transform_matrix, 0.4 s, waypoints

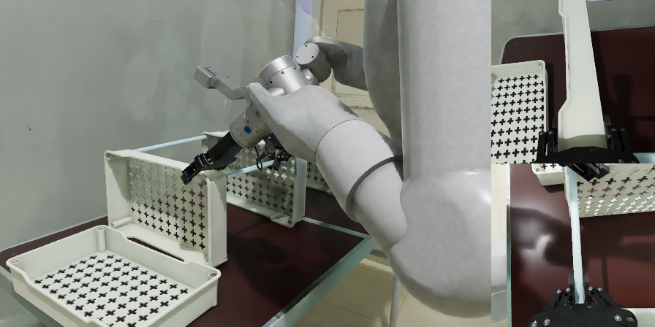R 306 -95 180, 15 56 -81, 97 -25 0, 10. L 384 75 192, 74 -15 -65, -22 -97 -3, 57. Camera -20 687 411, 43 -86 -26, -89 -45 0
right matrix: 0.198 0.969 0.147 0.306 0.788 -0.247 0.564 -0.095 0.583 0.005 -0.812 0.180; gripper: 0.010
left matrix: 0.632 -0.222 0.743 0.384 -0.168 -0.974 -0.149 0.075 0.757 -0.031 -0.653 0.192; gripper: 0.057

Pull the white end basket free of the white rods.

right matrix: 0.199 0.969 0.145 0.304 0.789 -0.246 0.564 -0.095 0.582 0.002 -0.813 0.179; gripper: 0.000
left matrix: 0.624 -0.219 0.751 0.391 -0.197 -0.973 -0.120 0.105 0.756 -0.073 -0.650 0.191; gripper: 0.016
